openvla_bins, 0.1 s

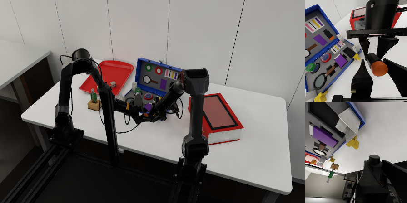R 0 82 1345, -54 66 53, 27 73 -63, 36. L -32 69 1328, 74 27 61, 25 74 -63, 52. Camera 991, 1 -77 -63

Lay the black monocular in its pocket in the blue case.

127 128 127 128 129 128 61 127 128 127 128 128 128 139
